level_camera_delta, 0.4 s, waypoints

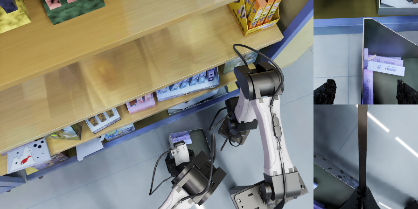R 286 1340 216, 1 100 -1, 86 -1 -52, 5. L 78 1339 146, -21 71 67, 95 -2 31, 64. Camera 1470, 0 97 25, 100 0 0

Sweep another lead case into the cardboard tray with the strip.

R500500500500500500495 L499489498490500498501
